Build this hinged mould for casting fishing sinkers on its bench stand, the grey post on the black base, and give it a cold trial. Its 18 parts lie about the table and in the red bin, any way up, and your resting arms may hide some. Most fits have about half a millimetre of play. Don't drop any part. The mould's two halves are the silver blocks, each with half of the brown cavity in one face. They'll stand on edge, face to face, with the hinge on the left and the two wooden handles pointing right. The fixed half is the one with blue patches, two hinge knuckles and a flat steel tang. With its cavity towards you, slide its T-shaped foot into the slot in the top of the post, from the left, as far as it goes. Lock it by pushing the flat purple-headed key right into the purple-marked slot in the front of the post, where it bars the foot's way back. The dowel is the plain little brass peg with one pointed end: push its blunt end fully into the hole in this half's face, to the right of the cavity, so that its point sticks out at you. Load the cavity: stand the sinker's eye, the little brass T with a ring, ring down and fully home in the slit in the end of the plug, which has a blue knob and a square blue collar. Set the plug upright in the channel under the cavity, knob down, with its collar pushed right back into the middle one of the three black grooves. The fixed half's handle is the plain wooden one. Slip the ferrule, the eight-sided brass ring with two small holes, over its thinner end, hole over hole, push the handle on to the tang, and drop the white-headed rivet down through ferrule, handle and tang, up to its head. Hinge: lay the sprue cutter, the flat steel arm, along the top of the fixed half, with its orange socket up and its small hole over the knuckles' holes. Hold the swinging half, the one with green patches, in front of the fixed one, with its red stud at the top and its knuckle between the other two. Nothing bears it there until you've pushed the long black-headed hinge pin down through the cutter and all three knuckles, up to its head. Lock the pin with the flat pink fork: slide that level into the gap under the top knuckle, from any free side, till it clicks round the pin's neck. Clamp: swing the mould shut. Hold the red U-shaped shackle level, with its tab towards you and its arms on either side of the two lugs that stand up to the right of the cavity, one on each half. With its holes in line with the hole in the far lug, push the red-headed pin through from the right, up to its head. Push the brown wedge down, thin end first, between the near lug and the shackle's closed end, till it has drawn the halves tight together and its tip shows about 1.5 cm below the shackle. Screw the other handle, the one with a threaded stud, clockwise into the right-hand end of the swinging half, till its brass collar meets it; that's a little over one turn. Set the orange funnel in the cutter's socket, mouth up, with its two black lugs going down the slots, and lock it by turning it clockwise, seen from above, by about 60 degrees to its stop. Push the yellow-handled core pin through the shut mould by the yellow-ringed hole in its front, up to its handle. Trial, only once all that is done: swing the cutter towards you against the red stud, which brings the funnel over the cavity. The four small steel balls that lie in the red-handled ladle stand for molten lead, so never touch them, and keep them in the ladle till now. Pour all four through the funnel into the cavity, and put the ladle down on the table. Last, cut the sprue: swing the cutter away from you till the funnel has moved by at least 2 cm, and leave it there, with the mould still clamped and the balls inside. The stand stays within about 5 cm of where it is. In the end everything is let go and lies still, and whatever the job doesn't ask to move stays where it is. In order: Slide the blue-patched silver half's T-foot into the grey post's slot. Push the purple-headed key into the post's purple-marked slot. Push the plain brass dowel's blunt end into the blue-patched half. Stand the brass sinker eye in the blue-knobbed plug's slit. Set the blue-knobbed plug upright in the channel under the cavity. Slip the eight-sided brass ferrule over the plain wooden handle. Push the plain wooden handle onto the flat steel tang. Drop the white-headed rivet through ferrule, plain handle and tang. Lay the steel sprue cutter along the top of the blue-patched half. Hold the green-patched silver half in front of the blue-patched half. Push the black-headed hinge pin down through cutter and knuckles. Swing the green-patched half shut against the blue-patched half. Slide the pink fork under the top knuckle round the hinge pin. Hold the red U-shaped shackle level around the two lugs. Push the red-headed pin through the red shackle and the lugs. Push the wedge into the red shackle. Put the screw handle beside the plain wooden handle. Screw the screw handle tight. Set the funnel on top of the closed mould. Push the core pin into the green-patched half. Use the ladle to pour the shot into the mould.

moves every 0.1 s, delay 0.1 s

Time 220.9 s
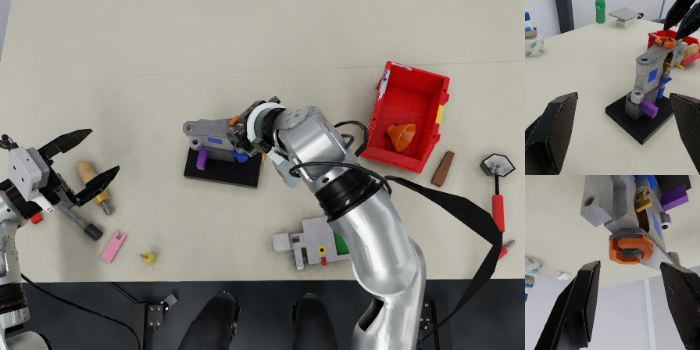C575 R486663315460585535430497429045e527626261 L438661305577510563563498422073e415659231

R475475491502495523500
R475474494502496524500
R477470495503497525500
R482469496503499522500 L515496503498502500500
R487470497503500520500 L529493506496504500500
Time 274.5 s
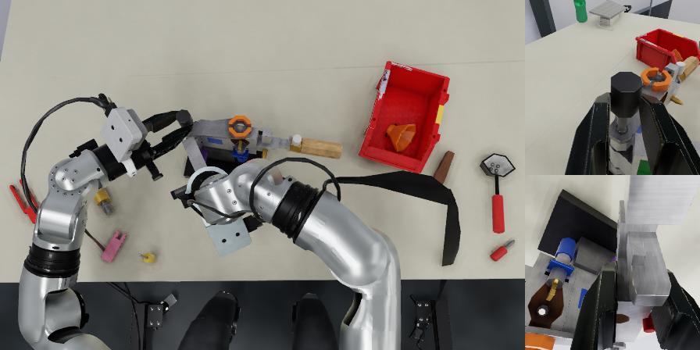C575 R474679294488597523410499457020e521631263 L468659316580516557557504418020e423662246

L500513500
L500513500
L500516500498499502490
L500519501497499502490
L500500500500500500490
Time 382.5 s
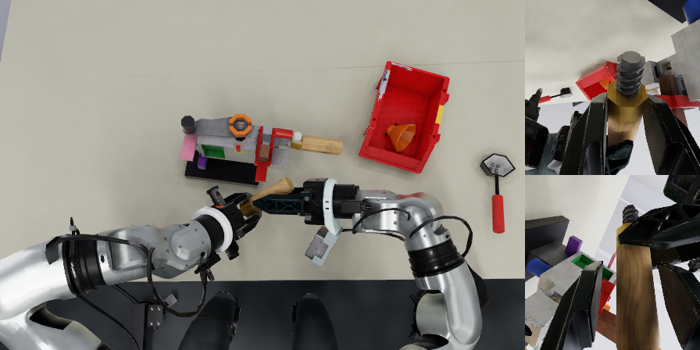C575 R493670287405531508468413461041e556659245 L493674286552571547449481584024e427631254

R499499500500500500469
R499499500500500500469
R499499500500500500481
R500500501500500500487
R500500500500500500487
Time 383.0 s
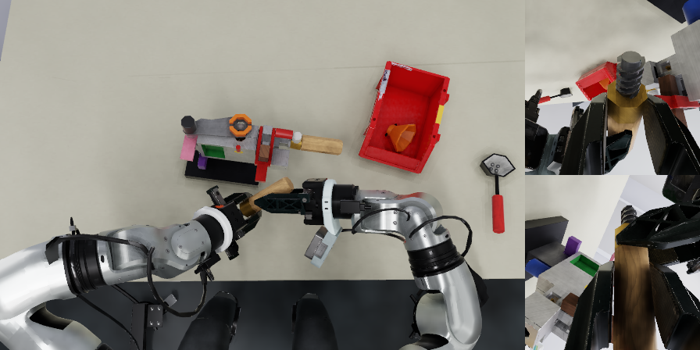C575 R493669287405531508468414461024e556659245 L493674286552571547449481584024e427631254

R500500500500500500487
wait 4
L500500500500500500514
L500500500500500500512
L500500500500500500508
hold
hold
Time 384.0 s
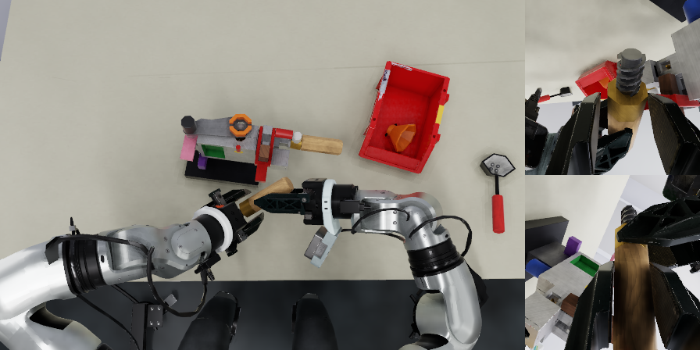C575 R492669287405531508468414461024e556659245 L493673286552571548449481584035e427631254

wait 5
L496495496
L492488493
L487486490496496497500
L486488489491493494500
R511499499499504505490 L487493492486489491500
R522499498498509511490 L490496495484488489500
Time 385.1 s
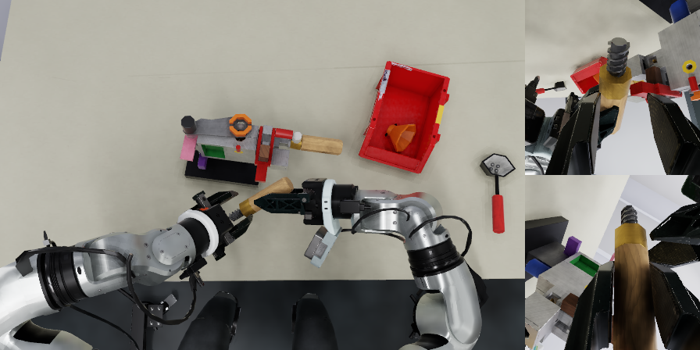C575 R493669287405530508469413462024e556659244 L488668284552571548443486581035e423628248

R532497496498513514490 L491498498483486488500
R534492494500515515490 L491498500484485488500
R534489498502515515490 L491499500483485487500
R533487502503515515490 L491500501483485487500
R532491513504516514490 L490499502483485487500
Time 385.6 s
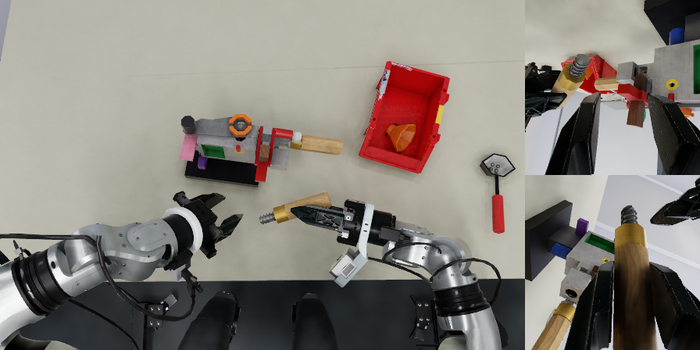C575 R506671284404515525478407471024e562662231 L485667283554573543430511571035e420628244

R532498520504517512490 L492499502483485486500
R528506529503517512490 L491498502483485486500
R525514533501516512490 L491498502484486486500
R517514525500511508490 L494498502489490490500
R510522523498509506490 L494499502489490490500
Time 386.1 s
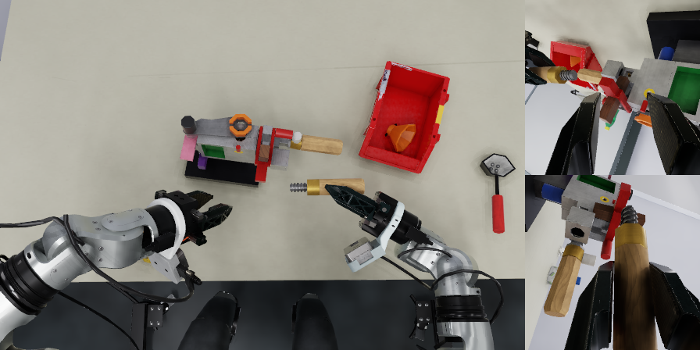C575 R518669293412493547491405469024e561667227 L481665285558572538421537549035e418628241

R505527525497509506490 L493498502488489489500
R502526522497507506490 L493498503489490490500
R500525516496505504490 L492497503488489489500
R497524512496503503490 L491496503486488488500
R495518507497502501490 L489494504485486485500
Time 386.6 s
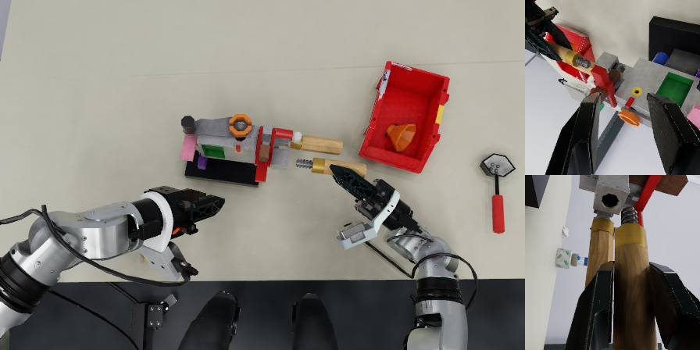C575 R521678303421484558499404471024e555672234 L478663286562569536422555530035e417629239

R497512502 L489493506485486484500
R498505499 L488493507485485484500
R497504498 L489492507485485484500
R497504498 L488492507486486484500
R498503498 L490492507488488485500
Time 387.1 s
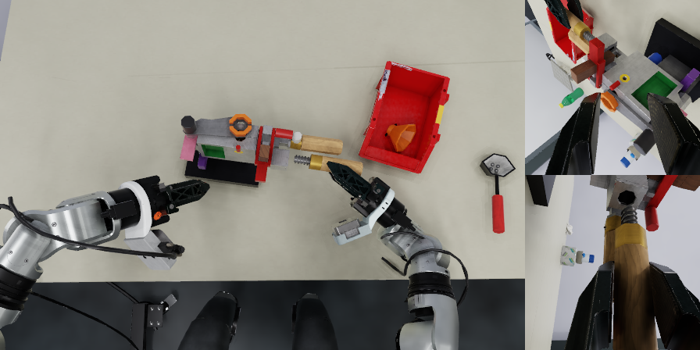C575 R521681305422484560499404472024e553673236 L474660289568564536430571505035e417629237

R499502499 L491493506490490488500
L493495505492492490500
L493496504493492491500
L493496504493493491500
L492495505493492491500
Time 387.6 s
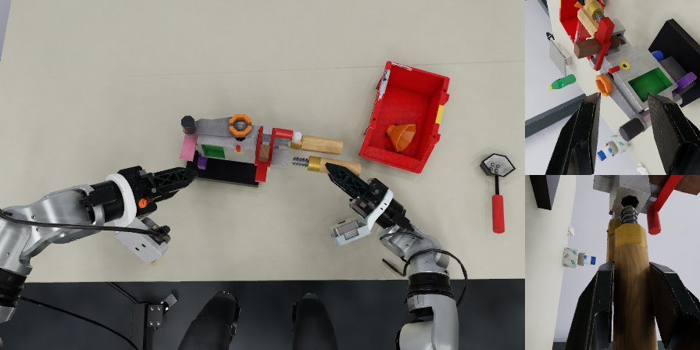C575 R520681305421485560498404473024e553673235 L470657292572558538443581485035e416630236

L494496505494493492500
L496498502496496494500
L497499501498498497500
L498500501498498498500
hold
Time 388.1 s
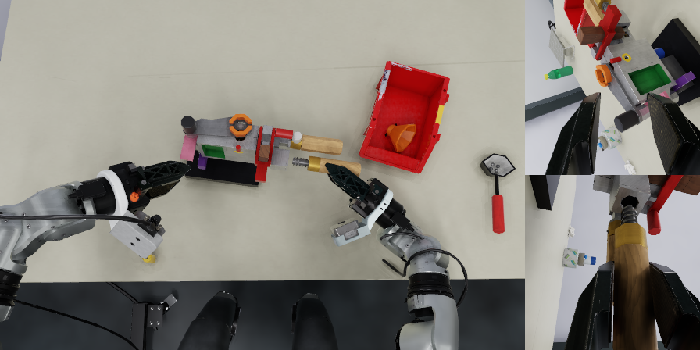C575 R520681305421485560498404473024e553673235 L468656294574555539449583478035e416630235

hold
hold
L494497503496495494500
L489494507492491488500
L485492511489487485500
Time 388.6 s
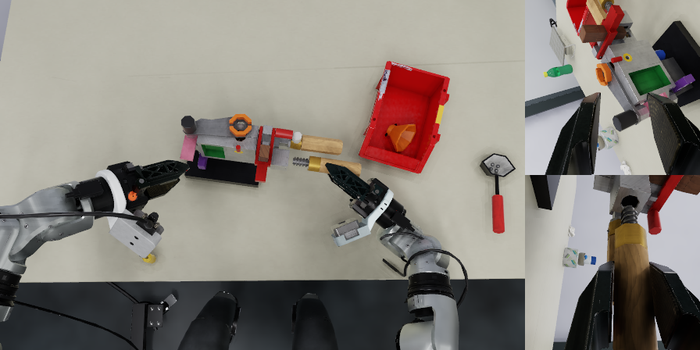C575 R520681305421485560498404473024e553673235 L467656294575553540454585473035e416630235

L485491511489487484500
L485492511489487483500
L484493511489487483500
L483495511488487483500
L483495511488487483500
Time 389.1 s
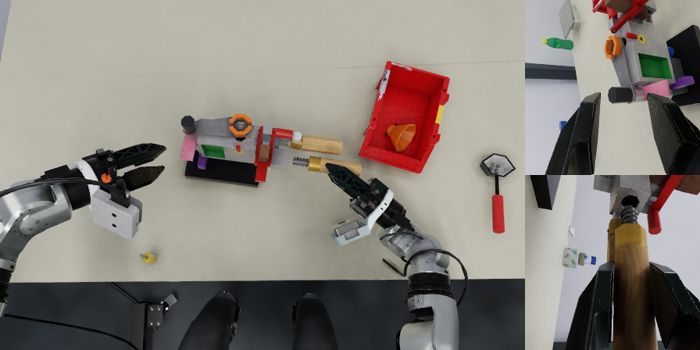C575 R520681305421485560498404473024e553673235 L462653299577544545479585453035e416631235

L483497510488488483500
L484498509488489483500
L484500509487489483500
L485501508487490483500
L486503507487490482500
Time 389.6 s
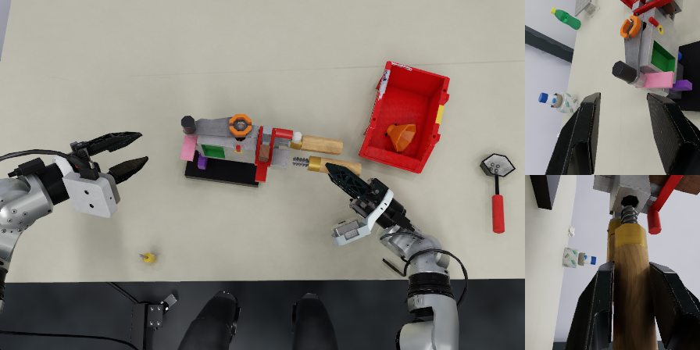C575 R520681305421485560498404473024e553673235 L455653303578536551508576435035e415632235

L486504506487490482500
L487505505486491482500
L487505505486492483500
L487505504487492482500
L486506503487492482500
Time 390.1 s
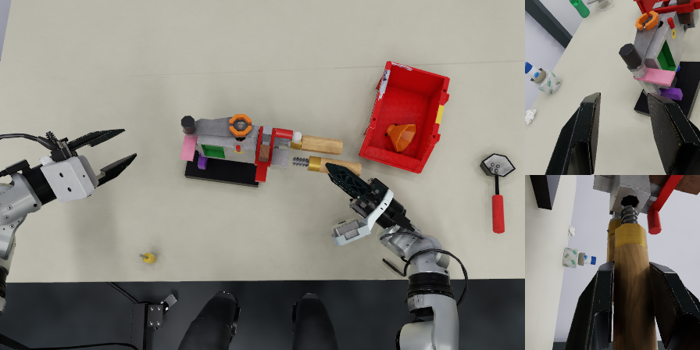C575 R520681305421485560498404473024e553673235 L448656305578527556537552423035e415633235

L487506501487493482500
L487506501487493482500
L492503501492495488500
L493503500493496489500
L493503499493497489500
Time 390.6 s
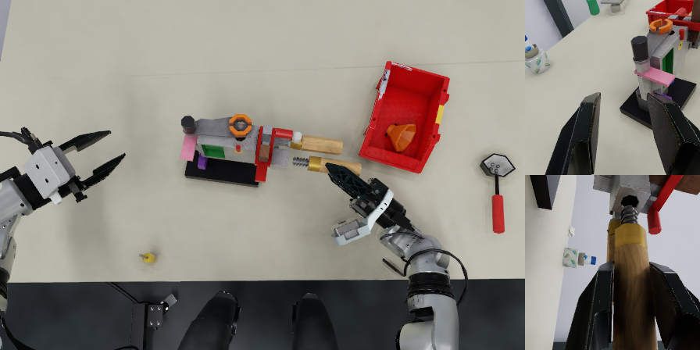C575 R520681305421485560498404473024e553673235 L443658306578520559554528420035e415635236

L492505499492497488500
L492503499492497488500
L493503499493496488500
L492504498493496488500
L494503498494497491500
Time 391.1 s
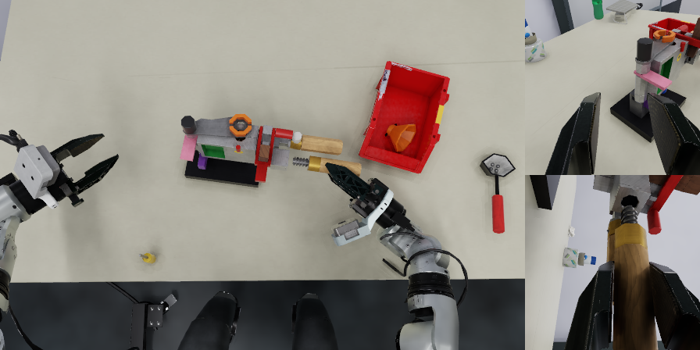C575 R520681305421485560498404473024e553673235 L440660306578514561561509421035e415636236

L497502499497499495500
hold
hold
hold
hold
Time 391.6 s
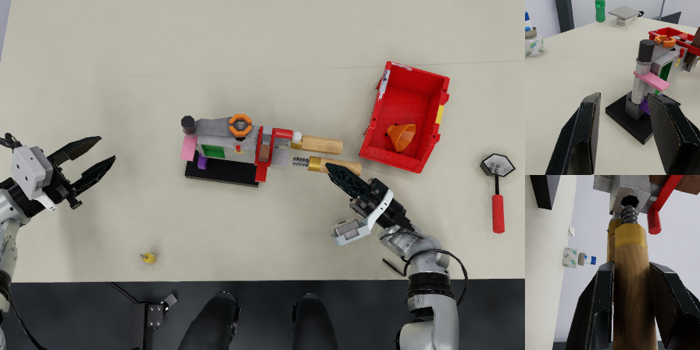C575 R520681305421485560498404473024e553673236 L439661305577511563563500422035e415637236

R498499500500498499490
R497498501501496498490
R496499500501496498490
R496502500
R497503499
R497502500
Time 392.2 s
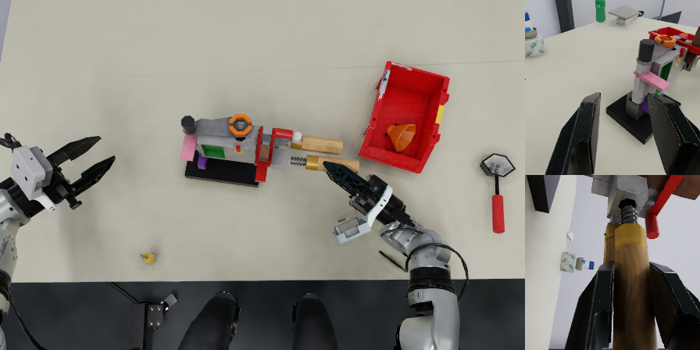C575 R519681305419486557497404472024e553672237 L439661305577511563563500422035e415637236

R496501500
R496501500
R496500500
R496500500
R496500500
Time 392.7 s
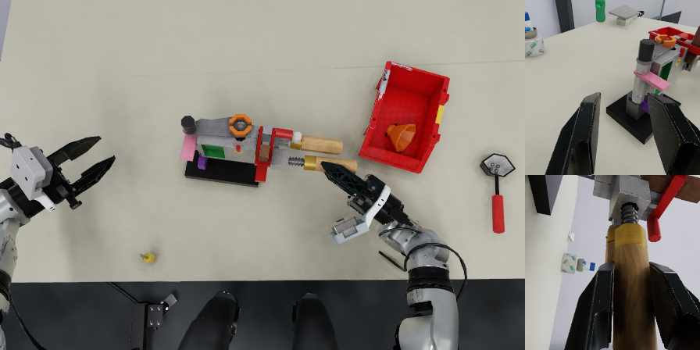C575 R518681305419486557497404472024e553672237 L439661305577511563563500422035e415637236

R496500500
R497500500
hold
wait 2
R498500500
R497501500499501502490
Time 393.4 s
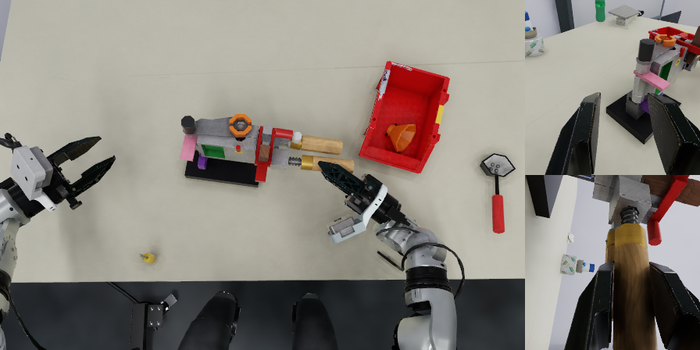C575 R517681305419486556497404472024e552672237 L439661305577511563563500422035e415637236

R495501500
R494500500
R495500500
R496500500
R496500500
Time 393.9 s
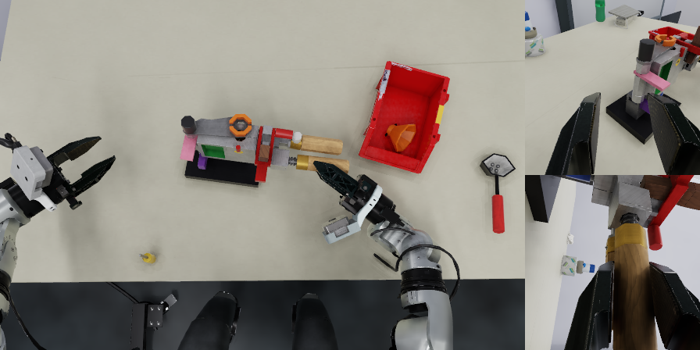C575 R515681305419485557498404473024e552673237 L439661305577511563563500422035e415637236

R496500500
R498500500
hold
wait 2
R499500500492500501490
R499500500484500501490
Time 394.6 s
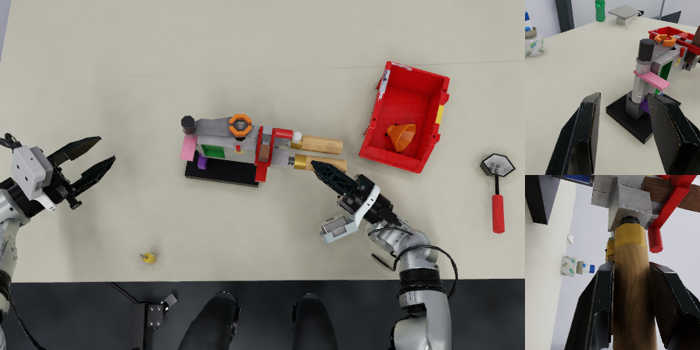C575 R514681306419485557498404473024e551674237 L439661305577511563563500422035e415637236

R499499500479499502490
R499499500477499502490
R499499499477499502490
R499499499477499502490
R499499499477499503490
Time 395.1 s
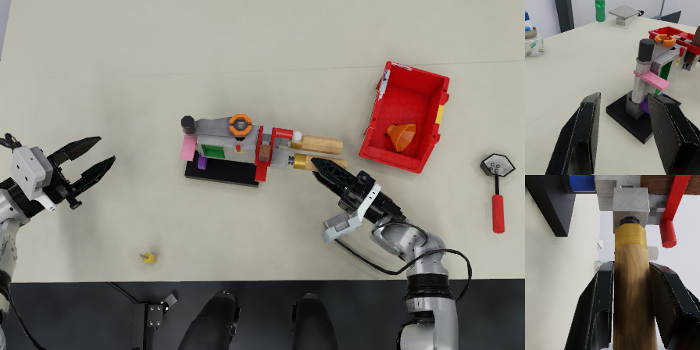C575 R514681306420501560502400504024e553673235 L439661305577511563563500422035e415637236

R499499500476499503490
R499499499476499504490
R499499499476499503490
R499499500476500503490
R499499500477500503490
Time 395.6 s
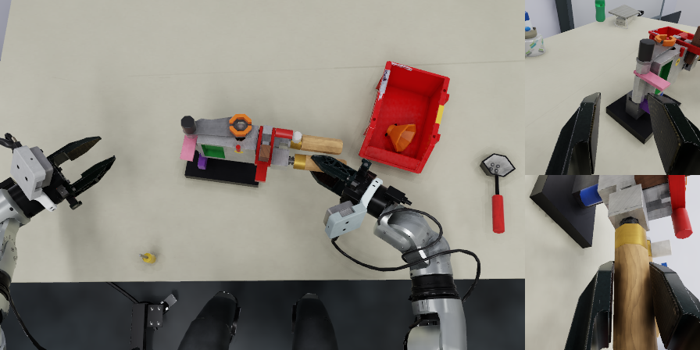C575 R514682306419518556506408539024e555671234 L439661305577511563563500422035e415637236

R499499500477500503490
R499499500477499503490
R499499500476499503490
R499499500476499503490
R500499500482500503490
